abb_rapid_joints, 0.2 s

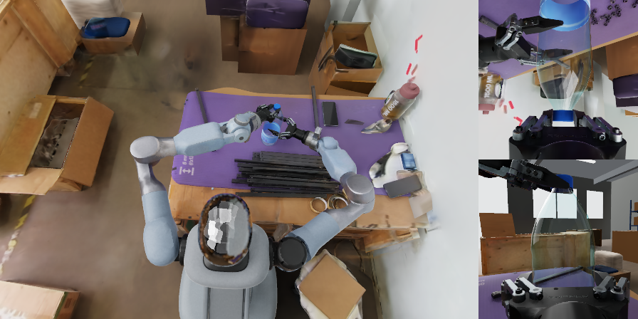R joints -149 -37 89 63 105 28 -58, 652 -186 171, 42 91 0, 91 -42 0, 87. L joints -42 -71 61 -89 68 -20 33, 652 -192 296, 71 -59 -38, 64 77 0, 31. Camera -109 -27 1234, 45 0 -89, 4 -100 2
T_ROB_R: MoveAbsJ [-148.9,-37.3,89.4,62.8,105.3,27.6,-58.0], vmax, fine, tool0;
T_ROB_R: g_MoveTo 87.5;
T_ROB_L: MoveAbsJ [-42.2,-70.9,61.5,-89.4,68.1,-20.2,33.1], vmax, fine, tool0;
T_ROB_L: g_MoveTo 30.7;

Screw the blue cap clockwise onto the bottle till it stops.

T_ROB_R: g_MoveTo 46.4;
T_ROB_L: MoveAbsJ [-42.3,-67.9,62.5,-85.9,74.1,-22.9,16.1], vmax, fine, tool0;
T_ROB_L: g_MoveTo 0.0;
